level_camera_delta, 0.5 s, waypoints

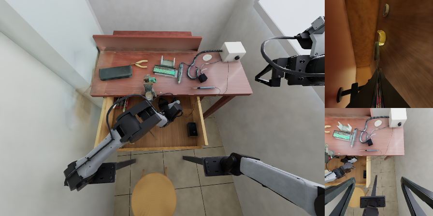R 354 256 215, 0 88 48, 100 -2 3, 98. L 11 681 352, -27 34 90, 24 93 -29, 4. Camera 574, 3 92 39, 100 -3 0

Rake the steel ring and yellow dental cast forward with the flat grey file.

R500500500 L507503508499501499496
